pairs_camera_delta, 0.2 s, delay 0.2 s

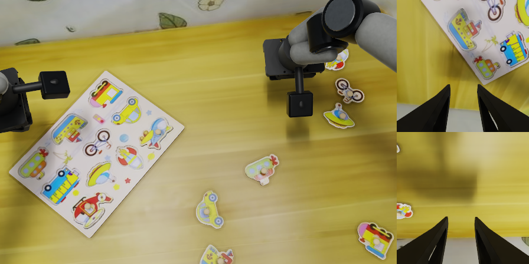R 166 -121 880, -2 15 99, -100 7 -3, 35. L -317 -24 808, -1 32 95, 29 91 -30, 35. Camera 869, 0 -32 -95

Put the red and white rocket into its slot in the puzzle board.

R: position x=+59 y=-23 z=+9 rotation rx=+1.7 ry=+0.6 rz=+0.2 grip=+1 | L: position x=+0 y=+0 z=+0 grip=+1
